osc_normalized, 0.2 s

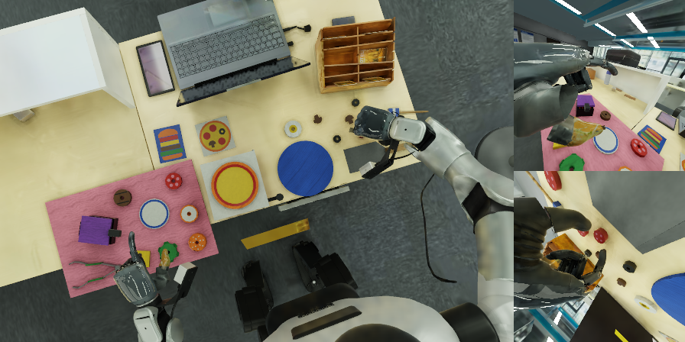R 419 -317 21, 13 -8 -99, 55 84 0, 41, tips 26 105 128, 18 151 137, 2 107 74, -20 110 78, -39 109 74. L 324 338 190, 69 -27 -67, -70 -47 -53, 96, tips 56 -84 126, 70 -188 119, 28 -105 68, 7 -114 72, -12 -119 68. Camera 348 44 1263, 6 -2 -100, -34 -94 0

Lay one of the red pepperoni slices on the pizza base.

[-0.004, -0.001, -0.032, 0.008, 0.006, -0.003, 0.17, 0.000, 0.000, 0.000, 0.000, 0.000, 0.000, 0.000, 0.000, 0.000, 0.000, 0.000, 0.000, 0.000, 0.000, 0.000, 0.000, 0.000, 0.000, 0.000, 0.000, 0.000, -1.00, 0.000, 0.000, 0.000, 0.000, 0.000, 0.000, 0.000, 0.000, 0.000, 0.000, 0.000, 0.000, 0.000, 0.000, 0.000]
